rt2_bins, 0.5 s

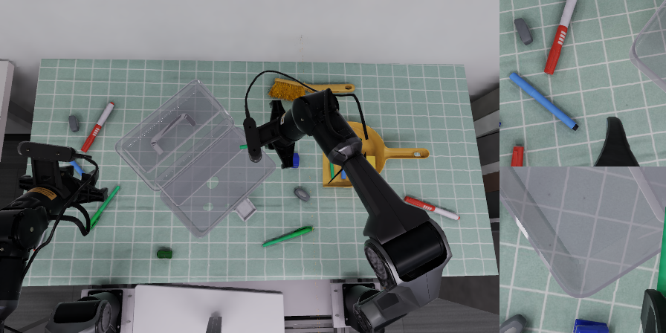R 363 -81 134, 4 23 -97, 98 16 8, 9. L 275 298 207, 52 -4 -85, -16 -99 -5, 41. Camera 147 12 868, 21 -6 -98, -1 -100 6

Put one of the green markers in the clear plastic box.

0 113 141 128 131 117 159 255 174 140 113 137 159 115 153
